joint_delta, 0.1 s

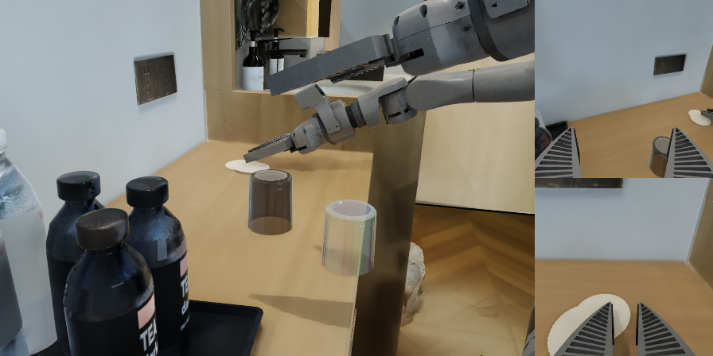R joints -47 -1 -3 -78 -7 -14 17, 683 -118 19, 86 30 -42, 33 -94 1, 31. L joints 129 -4 -8 -164 -4 18 -7, 337 256 254, 93 -1 -38, -2 -100 -1, 119. Camera 93 707 316, 52 -79 -33, -83 -56 0

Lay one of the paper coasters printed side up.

R501500502508503504502469
